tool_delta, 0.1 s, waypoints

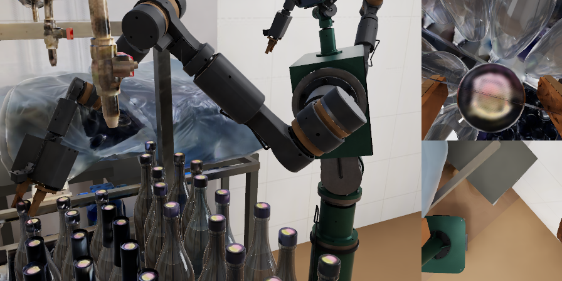R 237 158 1643, -36 93 10, 32 2 95, 72. L -397 401 762, -33 83 -46, -83 -2 56, 51. Base. Head 34 40. Camera 606, 0 31 95, 100 0 0

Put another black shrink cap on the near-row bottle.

R500500500500500500500 L494502497500500500501 B500500500 E499500
